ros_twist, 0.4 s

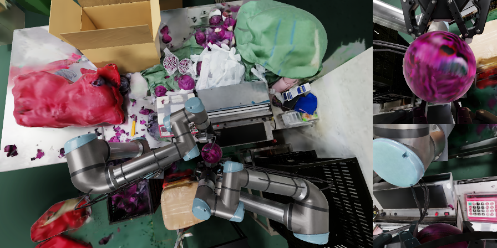R 58 -140 317, 60 -26 -76, 12 97 -23, 71. L 162 -140 331, -43 -36 -82, -4 92 -38, 40. Camera 72 -4 1198, 22 1 -98, 2 -100 -1

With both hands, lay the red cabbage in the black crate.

right_twist: {linear: {x: -0.048, y: -0.028, z: 0.005}, angular: {x: 0.01, y: -0.01, z: 0.09}}
right_gripper: {position: 0.070}
left_twist: {linear: {x: -0.047, y: -0.019, z: 0.004}, angular: {x: -0.01, y: 0.04, z: 0.07}}
left_gripper: {position: 0.040}
